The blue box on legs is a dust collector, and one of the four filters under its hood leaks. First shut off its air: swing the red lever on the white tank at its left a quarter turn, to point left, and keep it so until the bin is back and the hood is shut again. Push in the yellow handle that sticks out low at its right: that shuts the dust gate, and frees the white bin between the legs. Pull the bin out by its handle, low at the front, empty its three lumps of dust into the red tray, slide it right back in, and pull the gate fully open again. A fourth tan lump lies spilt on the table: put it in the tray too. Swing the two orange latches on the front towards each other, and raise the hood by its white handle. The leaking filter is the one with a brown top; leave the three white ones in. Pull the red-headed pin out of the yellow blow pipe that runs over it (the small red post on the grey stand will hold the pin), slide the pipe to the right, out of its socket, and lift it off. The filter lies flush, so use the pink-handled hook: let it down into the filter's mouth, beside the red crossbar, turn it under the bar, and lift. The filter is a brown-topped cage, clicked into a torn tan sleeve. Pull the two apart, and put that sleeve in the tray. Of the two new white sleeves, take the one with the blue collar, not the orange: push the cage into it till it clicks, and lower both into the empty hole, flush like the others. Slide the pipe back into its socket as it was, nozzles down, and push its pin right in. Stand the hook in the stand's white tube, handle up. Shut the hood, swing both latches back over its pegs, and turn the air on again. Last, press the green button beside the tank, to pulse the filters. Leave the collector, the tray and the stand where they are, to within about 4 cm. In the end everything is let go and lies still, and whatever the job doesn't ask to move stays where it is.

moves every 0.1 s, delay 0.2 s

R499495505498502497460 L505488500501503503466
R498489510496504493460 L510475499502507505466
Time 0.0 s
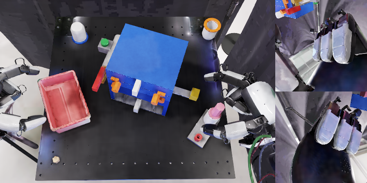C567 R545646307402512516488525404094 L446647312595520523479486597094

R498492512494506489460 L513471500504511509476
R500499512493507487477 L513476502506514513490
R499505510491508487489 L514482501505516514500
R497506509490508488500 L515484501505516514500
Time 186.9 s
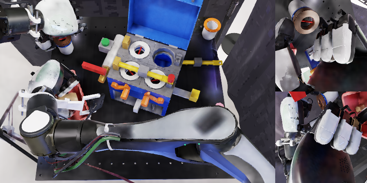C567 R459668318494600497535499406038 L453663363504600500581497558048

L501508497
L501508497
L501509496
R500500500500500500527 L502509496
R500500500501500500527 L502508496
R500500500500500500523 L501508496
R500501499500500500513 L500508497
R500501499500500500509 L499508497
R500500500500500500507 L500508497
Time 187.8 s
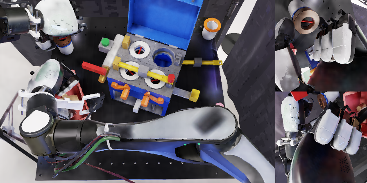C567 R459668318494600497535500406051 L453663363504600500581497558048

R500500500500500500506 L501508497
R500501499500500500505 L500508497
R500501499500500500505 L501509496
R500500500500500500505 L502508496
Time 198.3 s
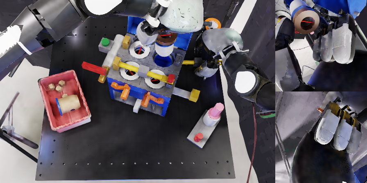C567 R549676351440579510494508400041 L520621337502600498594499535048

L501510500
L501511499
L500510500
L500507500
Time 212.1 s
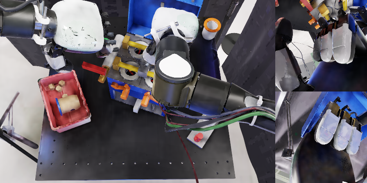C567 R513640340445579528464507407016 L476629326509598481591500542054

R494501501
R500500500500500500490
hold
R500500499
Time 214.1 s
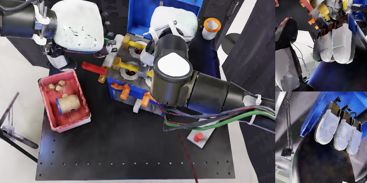C567 R513638340446579527464507407035 L476629326509598481591500542038

R517487485498495499500 L536503482504511500500
R514491490499496500500 L530503484503509500500
R517493487500494499500 L529506485503509501500
R522496481499491497500 L531508484505510501500
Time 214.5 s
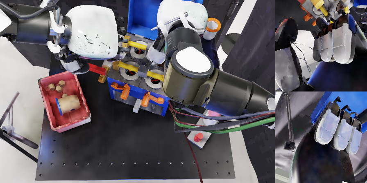C567 R517630336446581524470507405035 L485628323508599485594498534038

R528497477498491497500 L534510481505511501500
R521498485499495499500 L526507485503508500500
R523498489499495500500 L525508486503508500500
R527498489499492498500 L529511485504509500500
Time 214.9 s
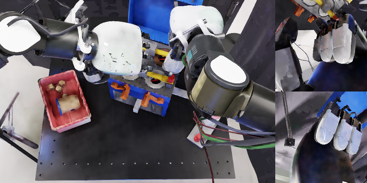C567 R524629329447583516481507402035 L496631318506599491597497522038

R532497487498491498500 L532514482504510501500
R525498491499495499500 L526510483502508501500
R525499500499495500500 L526510485503509500500
R529501507499492499500 L529513486505510500500
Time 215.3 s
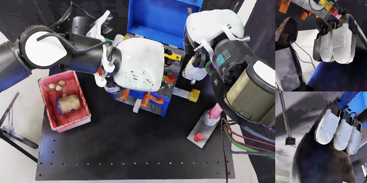C567 R533628325450586509493506400035 L506634313505600495599496511038

R533500512498492500500 L532516482505511501500
R527500509498497500500 L524511485503508501500
R521500513498496501500 L525511485503508500500
R520501518499492499500 L529513486504509500500
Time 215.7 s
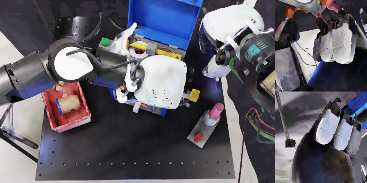C567 R543629327453588502505504400035 L515638309504600501600496499038

R523500525499491500500 L533517483504511501500
R523501526498491499500 L536517481505512501500
R520500525497492500500 L536517481505511501500
R517500525497492501500 L536517482505511500500
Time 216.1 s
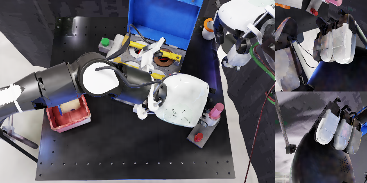C567 R553629333458591495518502402035 L526643303504600508599497486038

R509499516498495502500 L524512486503508500500
R501499507499499503500 L521516486502507500500
R496499501 L523521487503508500500
R497499501 L522523488502508501500
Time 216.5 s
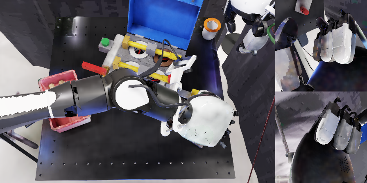C567 R560630341460591489526500404035 L537648298506599514596498473038

L515528488500505501500
L508529493
L502526496
L501521498
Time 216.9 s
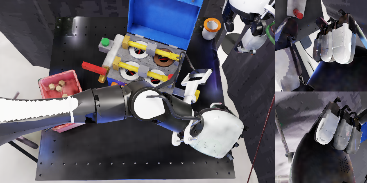C567 R559630341459591488527500404035 L544656295507598517594499466038

L501518499
L501517499
L499516498
L499512498
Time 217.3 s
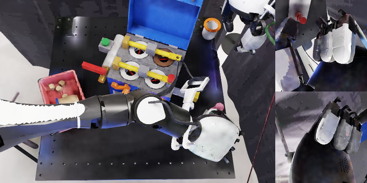C567 R559630341459591488527500404035 L544664295507598517594499466037

L499510499
L500509499
L499510499
L499510499
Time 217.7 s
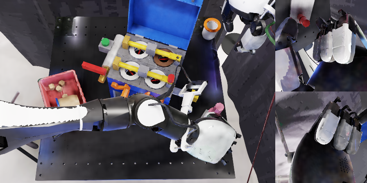C567 R559630341459591488527500404035 L544668295507598516594499466037

L499509499
L499506499
L500503499
hold
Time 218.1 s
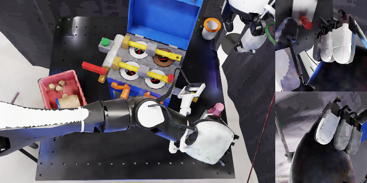C567 R559630341459591488527500404035 L544670295506598516594499466037

hold
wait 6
L500499500500500500464
L500499500500500500464
L500499500500500500477
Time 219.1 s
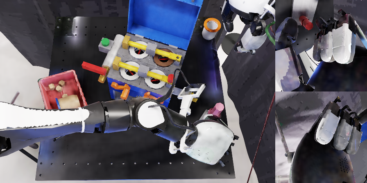C567 R559630341459591488527500404035 L544671295506599516594499466031

L500498500501500500491
L500498500501500500491
L499497500501500500491
L499492501
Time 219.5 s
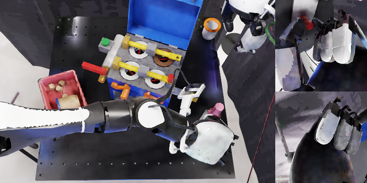C567 R559630341459591488527500404035 L544671295506599516594500466013

L499487500
L499476502
L498465504
L495454515501495500491
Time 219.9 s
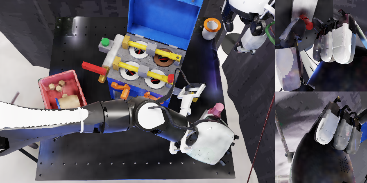C567 R559630341459591488527500404035 L544669294505599516594500467013

L491448524501490500491
L488445533503488499491
L486446536503487499491
L484448538502487500491
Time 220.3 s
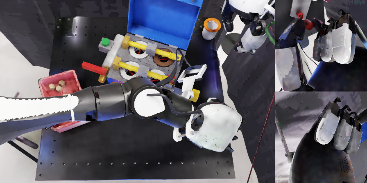C567 R559630341459591488527500404035 L542652299503599514597500475013

L484450538502488500491
L485462538502490500491
L486473538502491500491
L486480534500491500491
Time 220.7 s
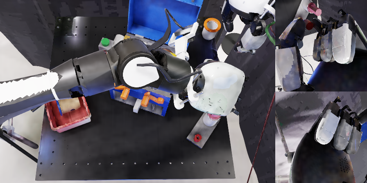C567 R559630341459591488527500404035 L537633312501599516600500490013

L486490531500491500491
L488498529500493500491
L490501525500494500491
L492502520499495500491
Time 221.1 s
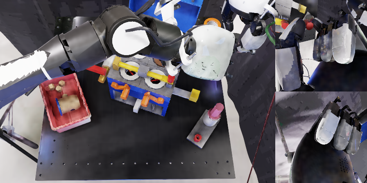C567 R559630341459591488527500404035 L532628325499599517600500502013

L495502513499496500491
L498505507
L499508504
L500510501
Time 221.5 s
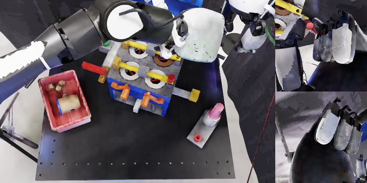C567 R559630341459591488527500404035 L529627333499599517600500509013

L499510501
L500508502
L500508502
L500507501
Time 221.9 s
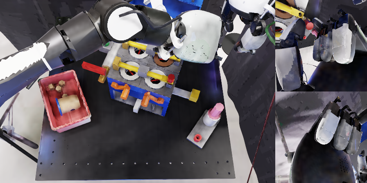C567 R559630341459591488527500404035 L529630333499599517600500509013

L500505500
hold
hold
hold
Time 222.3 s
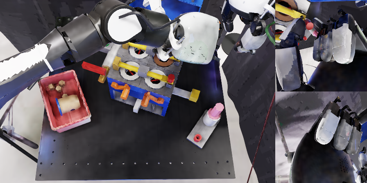C567 R559630341459591488527500404035 L528632334498599517600500509013

hold
L499503500
L497504502500499500491
L497504502
L497502502
L498501501
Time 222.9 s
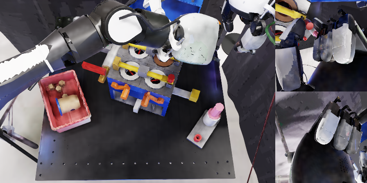C567 R559630341459591488527500404035 L528633334499599517600500509013

L499502500
L499504501
L498506501
L499506500
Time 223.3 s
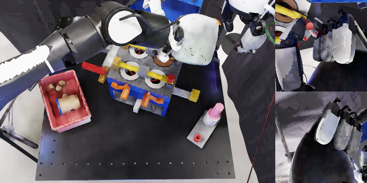C567 R559630341459591488527500404035 L528634334499599517600500509013

L499506500
L499506500
L500507500
L500508500
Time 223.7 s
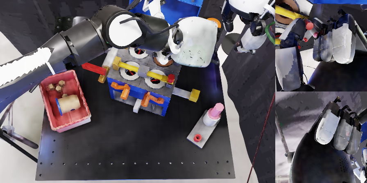C567 R559630341459591488527500404035 L528636334499599517600500509013

L500507499
L499507499
L499508499
L499508499
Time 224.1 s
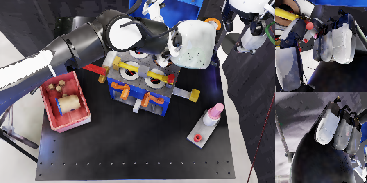C567 R559630341459591488527500404035 L529638334499599517600499510013

L498507499
L500500500500500500491
hold
hold
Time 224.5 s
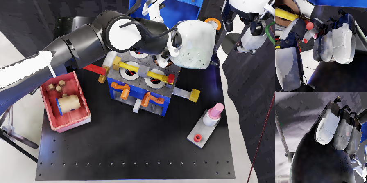C567 R559630341459591488527500404035 L529638334500599517599499510013

hold
R494488501504495495510 L500501499500500500540
R489475503508490491510 L500501500500500500540
R482466505510486489508 L499501500500500500540
R479465505510486489506 L497503499499500501537
R480466504510486490505 L492490497499500502528
R480467504510486490505 L488475495499500502519
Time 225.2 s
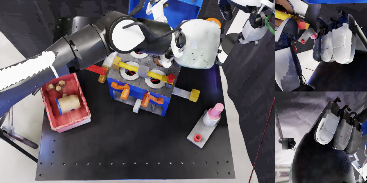C567 R556620343471596494539506408040 L531637334502598518600496509041

R481468504509487490500 L480468493506505500512
R481468505509487490500 L476466491511510496508
R486479503505491494500 L480481491507507497506
R485481503505492494500 L473489493506507497505
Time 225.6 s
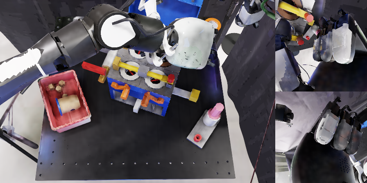C567 R550608346487599504557511418040 L525631332499598521600500504059

R486478505507490492500 L469488491510511497505
R488481504506492494500 L473490490506507497505
R482481505506492494500 L470492491506507498500
R479481507507490491500 L468492490510510498500
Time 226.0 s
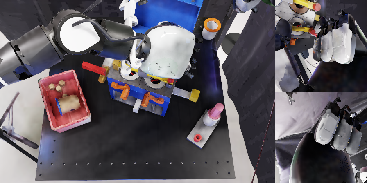C567 R545599347496599512568512427041 L515628328505595532599498490060

R482485505506491493500 L474494488506508498500
R476490506506491494500 L470496490506507497500
R473494510507490492500 L467497489510510497500
R479498508506492493500 L473499489506507497500
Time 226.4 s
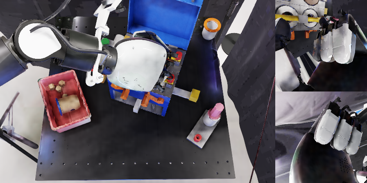C567 R539593350503598521577511437041 L505626324511590542597499476061

R475506506506491493500 L470503490506507498500
R474514507508489492500 L468503490509510497500
R480514505505491494500 L474504489505508498500
R479516504505491494500 L470506492505506498500
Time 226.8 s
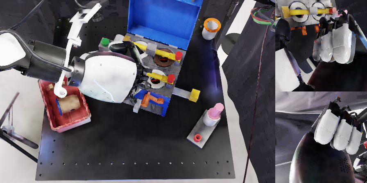C567 R531593354510594532585508448041 L495626321520583551593501462061

R478517507508490492500 L468506493510509497500
R481517504505492493500 L472508493506507498500
R486517504503494496500 L471510494505505499500
R491515508503495497500 L475508494507507498500
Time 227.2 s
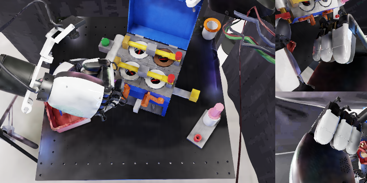C567 R524599356516590541591503459041 L485630316530577557586504449061

R494517508502496497500 L475509492506507499500
R498512505 L482505497503503499500
R499509503 L487503499503502499500
R500508504 L489502499505503498500
